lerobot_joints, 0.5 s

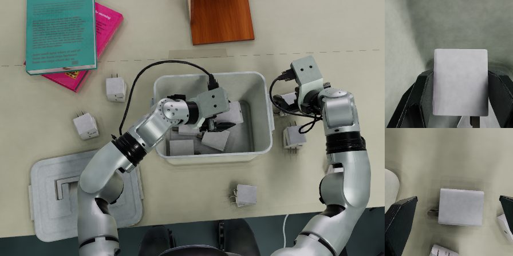R joints -70 -58 35 40 44 61 31, 395 -243 68, 50 18 -84, 29 -96 -3, 81. L joints -81 21 -60 28 -46 27 -38, 346 -90 89, 13 -82 -56, -99 -14 -3, 47. Camera 78 7 918, 28 -1 -96, -5 -100 0
{"right_j1.pos": -70.2, "right_j2.pos": -57.6, "right_j3.pos": 35.4, "right_j4.pos": 39.8, "right_j5.pos": 43.7, "right_j6.pos": 61.2, "right_j7.pos": 31.1, "right_grip.pos": 99, "left_j1.pos": -80.5, "left_j2.pos": 21.4, "left_j3.pos": -59.6, "left_j4.pos": 27.7, "left_j5.pos": -45.5, "left_j6.pos": 26.8, "left_j7.pos": -37.8, "left_grip.pos": 58}

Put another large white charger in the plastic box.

{"right_j1.pos": -70.1, "right_j2.pos": -56.4, "right_j3.pos": 36.7, "right_j4.pos": 41.3, "right_j5.pos": 42.4, "right_j6.pos": 61.5, "right_j7.pos": 30.7, "right_grip.pos": 99, "left_j1.pos": -79.9, "left_j2.pos": 19.3, "left_j3.pos": -59.9, "left_j4.pos": 28.4, "left_j5.pos": -45.0, "left_j6.pos": 26.0, "left_j7.pos": -36.1, "left_grip.pos": 42}
